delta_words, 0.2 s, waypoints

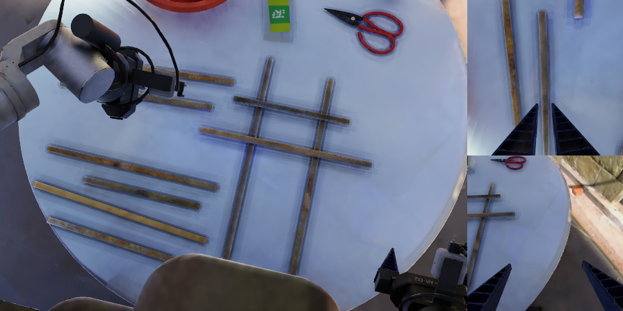R 316 1012 42, 15 71 69, 98 0 -21, 103. L -176 1095 357, 27 96 11, -16 16 -97, 21. Camera 1143, 0 98 21, 100 0 0

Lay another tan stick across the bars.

R right 0 open 1 L left 9 down 2 away 2 tipleft 1 open 1
